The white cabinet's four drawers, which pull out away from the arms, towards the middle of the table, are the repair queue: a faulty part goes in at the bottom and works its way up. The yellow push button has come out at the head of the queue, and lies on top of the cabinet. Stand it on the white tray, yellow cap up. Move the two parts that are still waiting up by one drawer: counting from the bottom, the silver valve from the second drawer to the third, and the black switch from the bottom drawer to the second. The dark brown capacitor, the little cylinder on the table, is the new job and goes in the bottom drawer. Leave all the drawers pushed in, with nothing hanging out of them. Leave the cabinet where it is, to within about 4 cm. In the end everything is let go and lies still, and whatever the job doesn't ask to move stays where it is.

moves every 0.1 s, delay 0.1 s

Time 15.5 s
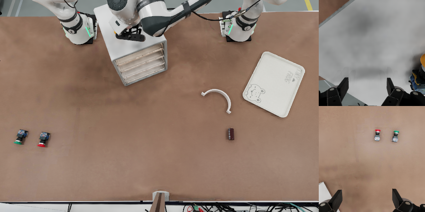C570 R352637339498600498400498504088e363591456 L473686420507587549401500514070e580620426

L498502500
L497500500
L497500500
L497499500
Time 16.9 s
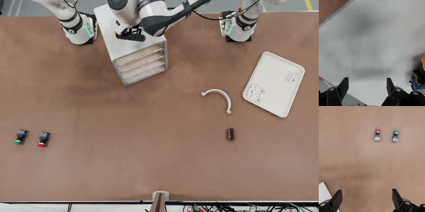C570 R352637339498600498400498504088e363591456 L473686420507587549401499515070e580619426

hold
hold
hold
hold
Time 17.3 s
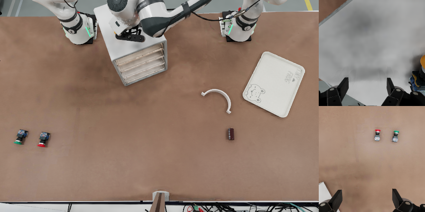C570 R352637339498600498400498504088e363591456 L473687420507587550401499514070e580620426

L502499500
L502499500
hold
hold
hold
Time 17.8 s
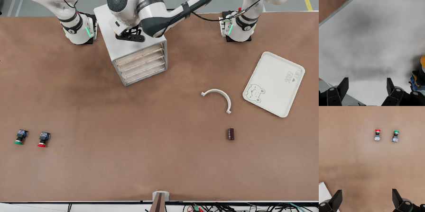C570 R352637339498600498400498504088e363591456 L473686420507586550401499515070e579620426

L498476500
L495453501500500501500
L480454504500500505500
L465465507500500508500
L454485510501501510500
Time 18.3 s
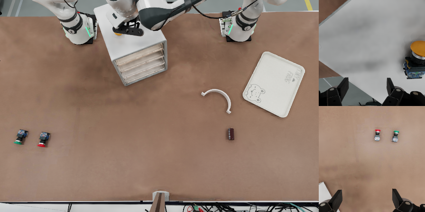C570 R352637339498600498400498504088e363591456 L471676421505587549401497516070e578621427

L448501512502501511500
L445510510502501511500
L454511504501500510500
L462517500500500509500
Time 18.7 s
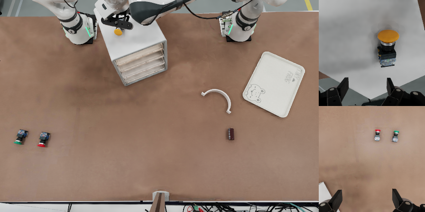C570 R352637339498600498400498504088e363591456 L459673426498586550402487517070e572626429

L470519497499500508500
L478517495498501506500
L486518495497501504500
L491517495497501503500
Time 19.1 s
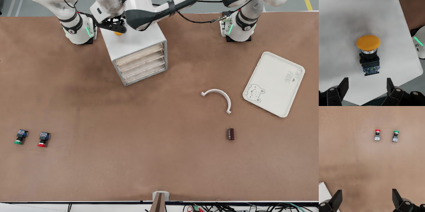C570 R352637339498600498400498504088e363591456 L451678427493585552403482516070e568631429

L493516495497501503500
L496516496497501502500
L498516496497501502500
L499516496497501502500
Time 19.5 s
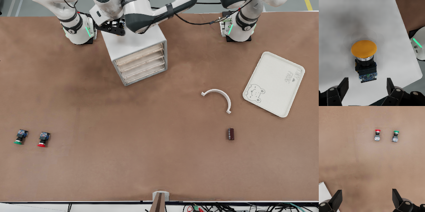C570 R352637339498600498400498504088e363591456 L449681427491585552403480516070e567632429

L500516495497501502500
L502516494497501501500
L503513494497501501500
L503509494497501501500
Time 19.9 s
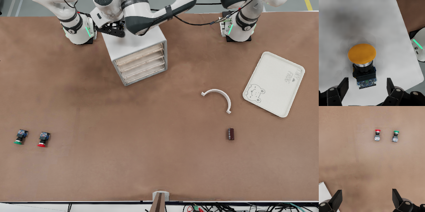C570 R352637339498600498400498504088e363591456 L448684427491585552403480516070e567632428

L503507493497501502500
L502505494497501502500
L503505494497501501500
L503504495497501501500
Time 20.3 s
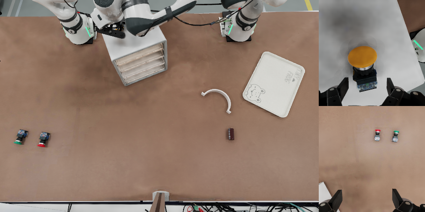C570 R352637339498600498400498504088e363591456 L448685427491585552403480516070e567632428

L504503496497501501500
L504501498
L504499500
L503498501
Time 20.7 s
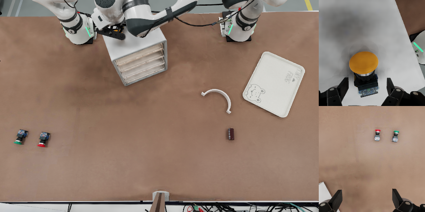C570 R352637339498600498400498504088e363591456 L448687425490586550404479517070e568631427

L502498501
hold
hold
L498501500
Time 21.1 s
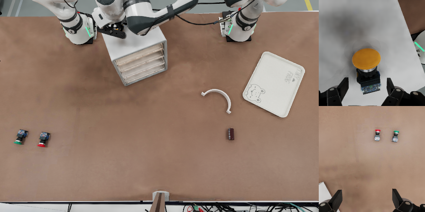C570 R352637339498600498400498504088e363591456 L449686426491587549404479518070e570630428

L498501499
L498501499
L498501499
L498501500
L498501500
L498501500
L498501500
L498501500
L498501500
L498500500
hold
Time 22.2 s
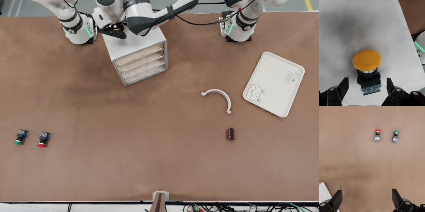C570 R352637339498600498400498504088e363591456 L449686426491587549404480518070e570630427

L498499500
L498498500
L498498500
L499499501
hold
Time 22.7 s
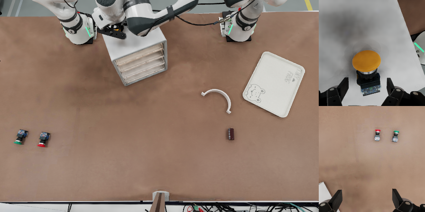C570 R352637339498600498400498504088e363591456 L449686425490587549404479517070e569630427

L500500502
hold
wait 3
L500500500500500499460
L500500500500500499460
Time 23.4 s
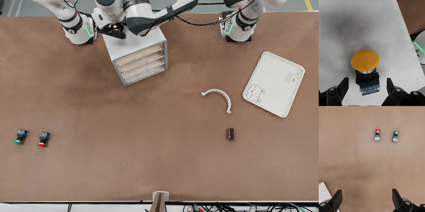C570 R352637339498600498400498504088e363591456 L449686426490586549404479518070e569630427

L501500500500500499460
L501500499500500500460
L501501499500500500460
L501501499500500500460
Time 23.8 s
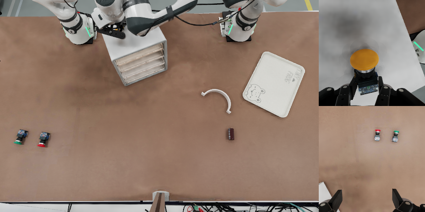C570 R352637339498600498400498504088e363591456 L449686426490586550404479518041e569631427

L501501499500500500460
hold
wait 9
R506505501501499500485 L503486499
R512510502502499500485 L504471499500499499490
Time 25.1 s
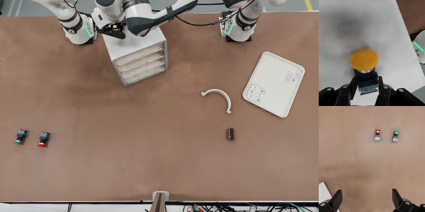C570 R352637339498600498400498504088e363591456 L449686426490586550404479518041e569631427

R517514502503498501485 L505456499
R516513502503499501500 L503456500
R521516502504499501500 L511460499497496497490
R524520502505499501500 L521468498496493494490
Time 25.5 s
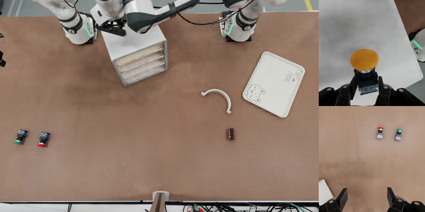C570 R356640339498600501400498501073e363591456 L451678424491586550403480517041e569630428

R531526503506499502500 L534479495494491491490
R536530504507498502500 L545486491493489489490
R538532505507498502500 L554492488492488488490
R538532505507498502500 L558496487491487487490
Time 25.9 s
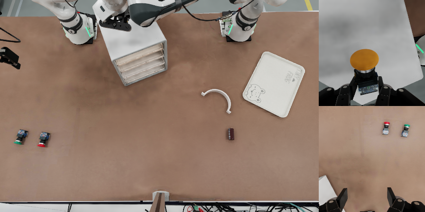C570 R365647341498600506400498498073e364591455 L457673421493588547401488509041e573625429

R536531504507498502500 L559498488491487487490
R536531503507498503500 L557499490491487488490
R536531503507498503500 L555501491492486489490
R536531503507498503500 L554502491492486489490
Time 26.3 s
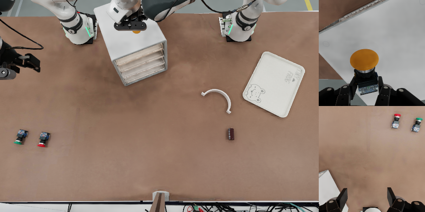C570 R377656343496599514400497494073e366592451 L473673416501592539400501499041e583614430

R536531503507498502500 L554502492492486490490
R536531504508498502500 L553503492493486490490
R536531504508498502500 L552504492493486490490
R537530504508498502500 L552505492493485490490
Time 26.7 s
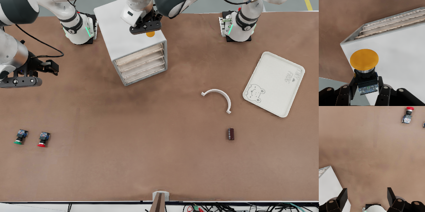C570 R388665344494598521401496490073e368593446 L487675411508594533402513487041e591607434

R538530504508498502500 L551507492492486491490
R539529504508498502500 L551509491492486491490
R539528503508498502500 L551510490491486491490
R532521501506499501500 L541507492492489493490
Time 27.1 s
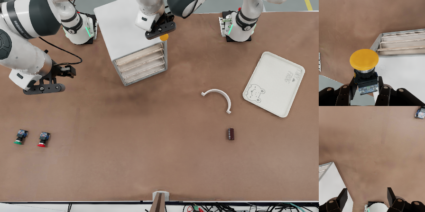C570 R399675346491596528401495486073e371595441 L501679408515594530406523473041e597602439

R532521500507499501500 L541509491492489493490
R533521500507499501500 L542510490491489492490
R537524501508499501500 L545513488491488491490
R533520501507499501500 L538510490492490493490
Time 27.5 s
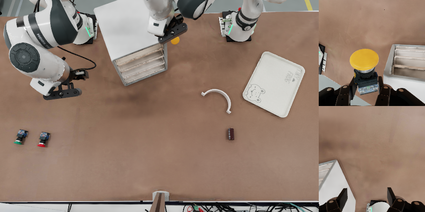C570 R408683347489594533402494482073e374598435 L512683405521594527412530463041e601599443

R535521502507499501500 L539510490492490493490
R537522502508499501500 L541511489491490493490
R539524503509499501500 L545512487490489492490
R534520502508499501500 L538509490491491493490
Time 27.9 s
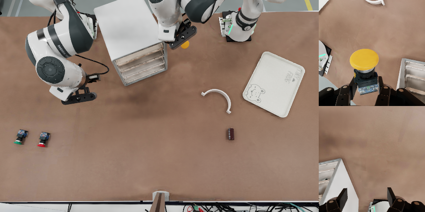C570 R416690349487592537402494479073e377601429 L522688402526593525418535454041e603598445

R535522502508499501500 L539509490491491493490
R537523503508499501500 L540510489491490493490
R539525505508499501500 L544512487491489492490
R534520504507500501500 L538509489492491494490
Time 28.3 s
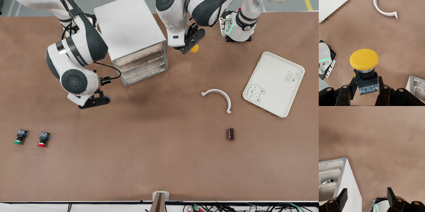C570 R426698350484589543403494475073e382607421 L534694398533592522427540444041e605596447

R535521506508500501500 L539509489492491493490
R535522508508499501500 L540510489491490493490
R538524510509499501500 L543512488490489492490
R533521509507500500500 L536509490491491494490
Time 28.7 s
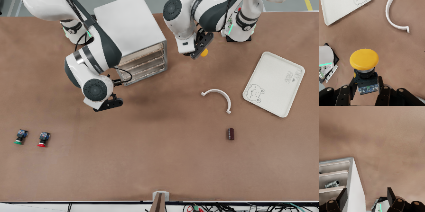C570 R435706353481586548404495472073e387613415 L545699394539589521437543436041e607596447

R534522511508500501500 L538509490492491493490
R534523514508500501500 L540509489491490493490
R536524517509499501500 L543511487491489492490
R531520514507499500500 L536508489492491494490
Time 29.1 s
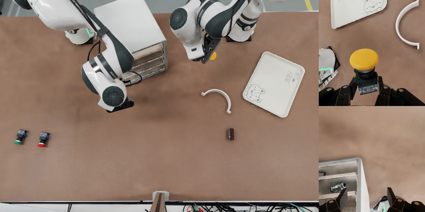C570 R442713356479583552405495469073e391619411 L555704392545587520446545429041e608596447

R531521517507499500500 L537509489492491493490
R530522520508500501500 L539510488491491492490
R531523524509500501500 L542512487491490491490
R527519521507500501500 L534510489492491493490
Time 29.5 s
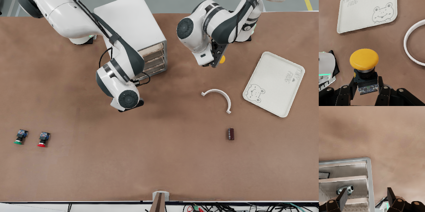C570 R451722362476579557406497465073e397627408 L568709388551583520458545421041e609596446

R528521522507500501500 L535512489492491493490
R528521524507500501500 L536514487492491493490
R530523527508500501500 L540517486492490492490
R525519523507500501500 L532515488493491493490
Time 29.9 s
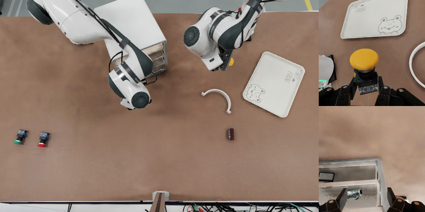C570 R458729369474575561407498463073e401632407 L579713385557580520469543415041e610596445

R526520524508500501500 L533516488494491493490
R527521525508500501500 L534517486493490492490
R522514518506501501500 L538519485493489491490
R516507511504501501500 L540520484492489491490
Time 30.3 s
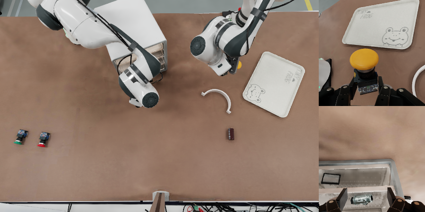C570 R464737376471571564408499460073e405638406 L590717382562576521481540410041e611597442

R510500505503502500500 L541522484492489491490
R507495502502502500500 L532517487494491493490
R505493501502502500500 L532517488494491493490
R505494502502502500500 L534516486493491492490
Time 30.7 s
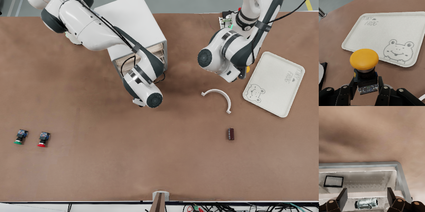C570 R466739378470570565409499459073e407641406 L601723378566571524493537407041e611598437

R505496502502502500500 L538518484492490491490
R504499502 L532515487493491493490
R502501501 L533517487494491492490
R501502501 L534517485493490492490
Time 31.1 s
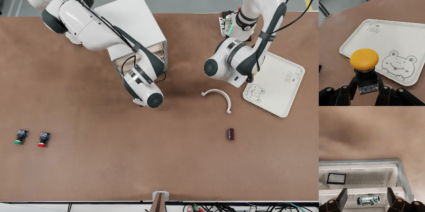C570 R467737378471569566408499460073e407642405 L613728375570566527506532405041e611601431

R500502500 L537518483493489491490
L530516484494491493490
L531517482494491492490
L533517481493491491490
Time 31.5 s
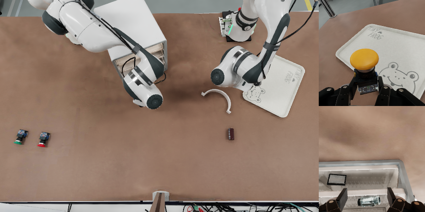C570 R467738378472569567408500461073e407643405 L624733373573561531518526405041e612604425

L537518480492490490490
L530516482494491492490
L532517482494491492490
L534517481493490491490
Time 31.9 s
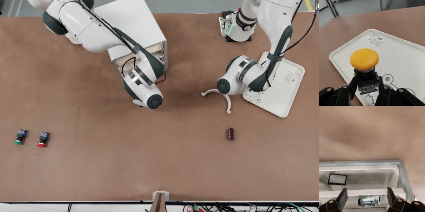C570 R467738378472569567408500461073e407643405 L634738370575556535529519406041e612609418

L538518479492489490490
L531515482493491492490
L532518482494491492490
L533519481494491491490e494525478
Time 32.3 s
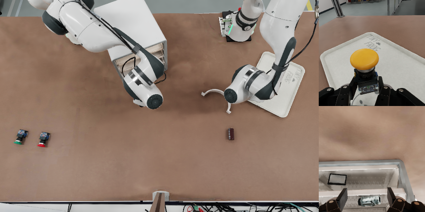C570 R467738378472569567408500461073e407643405 L645744367576552539539512409041e613615412

L533519481493491491490e491526478
L531518481494492491490
L520519485495495493490
L508518488496497495490
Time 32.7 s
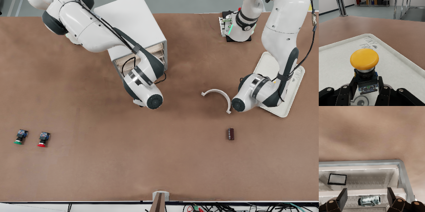C570 R467738378472569567408500461073e407643405 L655749364576548544548505412041e613621406

L501517490497499497490
L499513491497499498490e482514494
L500510491497499498490e480511497
L500507493497499498490
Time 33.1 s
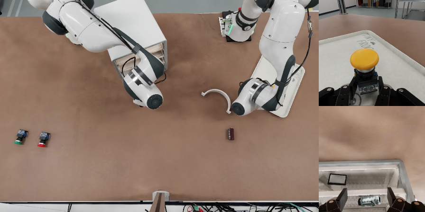C570 R467738378472569567408500461073e407643405 L658755362577547544549503413041e612626402

L497506494
L495507495
L496508496
L496507496498497501490e483508500
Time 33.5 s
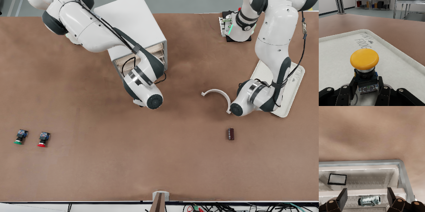C570 R467738378472569567408500461073e407643405 L658757362578545543548501412041e608628401

L496507496498497501490e483508500
L496507496
L496507496
L496507496
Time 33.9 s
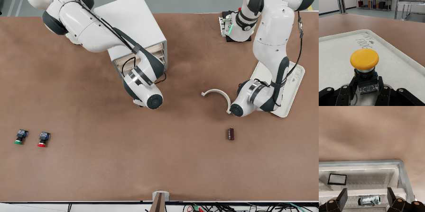C570 R467738378472569567408500461073e407643405 L658757362578545544549500413041e606629402

L496507496
L496507496
L496507496
L496507496
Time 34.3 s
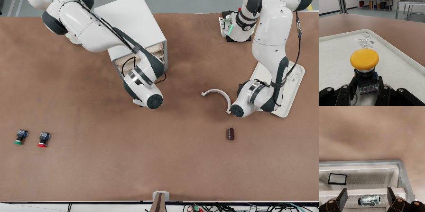C570 R467738378472569567408500461073e407643405 L658757362577545545550500413041e605630402

L496507496
L496507496
L496507496
L496507496
R498506505502500501500 L496507496499501502524
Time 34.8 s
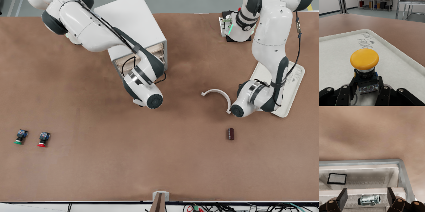C570 R467738379472569567408500461073e407643405 L658757362577545545550500414041e605630402

R496513510504500502500 L496507496499501502524
R495518515506500503500 L493504494499501501524
R495522518508501503500 L492498494499500501517e487502503
R497525519509501503500 L487485493500500499505e484498507
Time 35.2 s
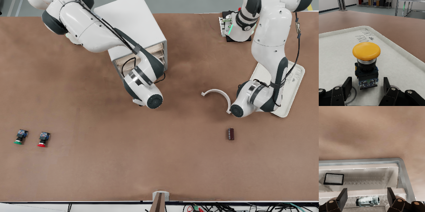C570 R465740381469567568408499460073e407643405 L657760361577547544550500413062e604630402

R499527519510501502500 L483474490
R500526518509502502500 L478466487
R501525518508502501500 L476460488502500499500
R501519517507501501500 L476453489503503502500
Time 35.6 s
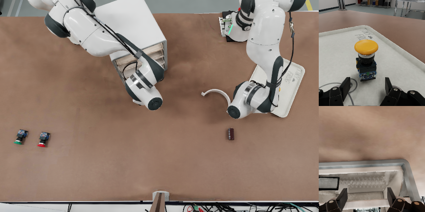C570 R463746386467561572408498460073e408647404 L652757357577547543549499413065e600630403

R501515515505501500500 L476448490505506505500e496471523
R502511513503501499500 L476444492505507506500e499466527
R502510512502502498500 L475443493507510508500
R502510513 L474444492508513510500
